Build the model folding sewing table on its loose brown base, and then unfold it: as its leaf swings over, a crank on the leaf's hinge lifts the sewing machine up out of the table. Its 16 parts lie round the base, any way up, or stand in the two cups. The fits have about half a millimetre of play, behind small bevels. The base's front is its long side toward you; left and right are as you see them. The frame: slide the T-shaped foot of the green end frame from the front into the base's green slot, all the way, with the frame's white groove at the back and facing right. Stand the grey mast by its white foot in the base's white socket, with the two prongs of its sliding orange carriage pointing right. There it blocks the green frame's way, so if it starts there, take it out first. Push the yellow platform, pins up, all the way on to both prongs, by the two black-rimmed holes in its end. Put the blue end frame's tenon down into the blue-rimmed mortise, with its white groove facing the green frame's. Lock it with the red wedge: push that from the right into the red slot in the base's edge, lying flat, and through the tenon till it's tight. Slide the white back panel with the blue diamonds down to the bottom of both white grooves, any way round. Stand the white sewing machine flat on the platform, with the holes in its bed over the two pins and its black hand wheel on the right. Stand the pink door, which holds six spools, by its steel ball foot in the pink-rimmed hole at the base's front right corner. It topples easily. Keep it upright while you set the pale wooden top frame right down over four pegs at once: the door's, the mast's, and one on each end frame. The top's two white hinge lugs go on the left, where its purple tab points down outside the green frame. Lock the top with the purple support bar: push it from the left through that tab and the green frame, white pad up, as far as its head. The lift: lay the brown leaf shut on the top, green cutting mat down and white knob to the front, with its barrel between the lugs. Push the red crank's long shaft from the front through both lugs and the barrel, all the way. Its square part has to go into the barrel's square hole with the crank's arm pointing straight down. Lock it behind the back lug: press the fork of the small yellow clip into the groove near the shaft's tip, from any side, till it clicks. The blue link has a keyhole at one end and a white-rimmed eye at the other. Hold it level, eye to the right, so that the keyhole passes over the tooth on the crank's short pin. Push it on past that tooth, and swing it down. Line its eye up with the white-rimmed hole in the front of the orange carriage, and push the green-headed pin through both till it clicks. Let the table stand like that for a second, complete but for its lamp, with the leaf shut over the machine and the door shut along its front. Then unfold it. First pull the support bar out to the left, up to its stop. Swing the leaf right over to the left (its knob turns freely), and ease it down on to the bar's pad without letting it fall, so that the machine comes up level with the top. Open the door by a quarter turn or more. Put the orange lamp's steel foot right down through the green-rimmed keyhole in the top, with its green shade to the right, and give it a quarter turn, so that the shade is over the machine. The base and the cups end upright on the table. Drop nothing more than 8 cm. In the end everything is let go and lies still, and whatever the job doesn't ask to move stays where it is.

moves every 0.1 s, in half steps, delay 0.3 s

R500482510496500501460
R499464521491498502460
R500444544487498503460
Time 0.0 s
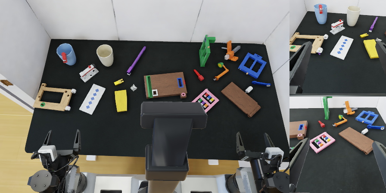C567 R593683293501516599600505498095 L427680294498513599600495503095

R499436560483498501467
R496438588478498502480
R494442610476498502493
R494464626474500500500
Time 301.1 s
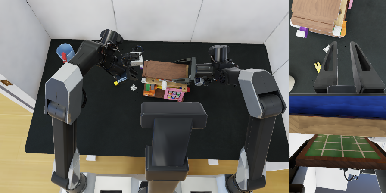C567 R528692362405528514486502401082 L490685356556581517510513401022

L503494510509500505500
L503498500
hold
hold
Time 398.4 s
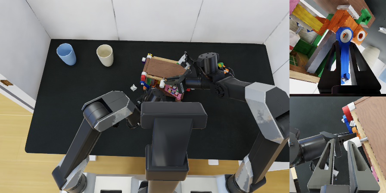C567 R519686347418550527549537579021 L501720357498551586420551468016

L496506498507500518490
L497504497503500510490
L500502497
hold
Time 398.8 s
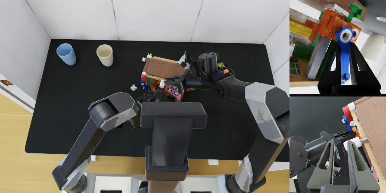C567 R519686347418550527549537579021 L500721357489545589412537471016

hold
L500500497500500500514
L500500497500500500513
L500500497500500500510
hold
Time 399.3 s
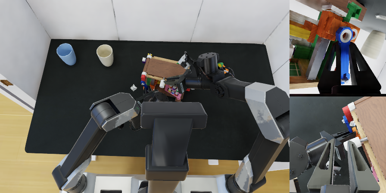C567 R519686347418550527549537579021 L499721357489544589412536471017

hold
hold
hold
hold
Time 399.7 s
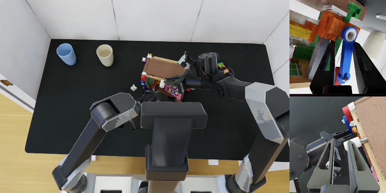C567 R519686347418550527549537579021 L500721357489544589411536471027

L501496489
L502490477
L504486473
L504486476
L502488480
L502490483
L500494490
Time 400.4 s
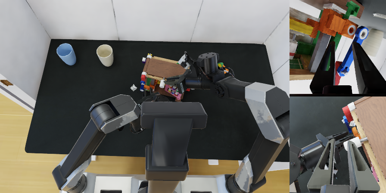C567 R519686347418550527549537579021 L500719352489544589412536471027

L500494490
L498494488
L501494486
L500494487
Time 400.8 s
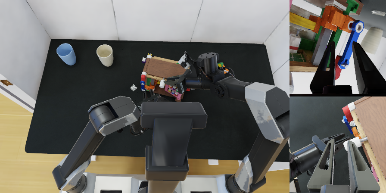C567 R519686347418550527549537579021 L501718350489544589412536471027

L499496493
hold
hold
hold
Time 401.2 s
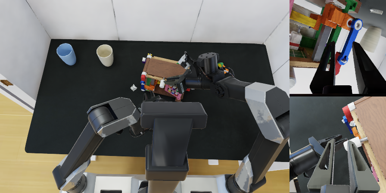C567 R519686347418550527549537579021 L501717348489544589412536471027

hold
R509516495502502493511
R517534486501504486511
R532542469501508479506
R544536459503510475500
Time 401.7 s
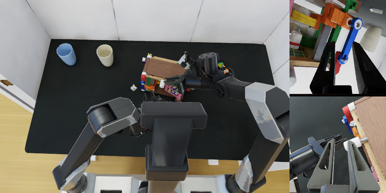C567 R520689347420553528551535578029 L501717348489544589412536471027

R535520464502506480500
R535524467502504483500
R541536465502504480500
R546546458502506477500
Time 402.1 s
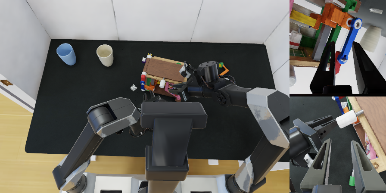C567 R527695341430563533559527576032 L501717348489544589411536471027

R529526472501504486500
R527530473501502489500
R534540472503502485500
R544554462501504482500
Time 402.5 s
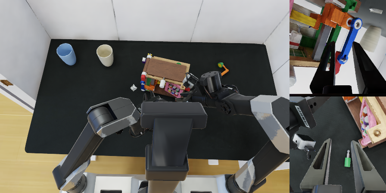C567 R534703334440572535565518574032 L501717348489544589411536471027

R528536475500502487500
R528536477501502489500
R532540479503504487500
R534548472499504486500
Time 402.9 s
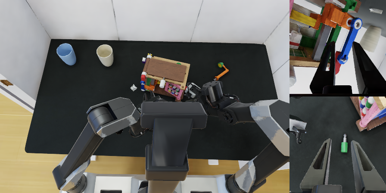C567 R541712329449578537568509573032 L501717348489544589411536471027

R520530484500502490500
R512526490499500493500
R508526494
R509530492501500494500
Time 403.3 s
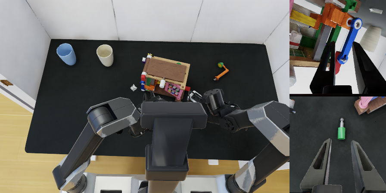C567 R546718325456581538569504572032 L501717348489544589411536471027

R509526492499502493500
R506520495
R502516499
R498516501
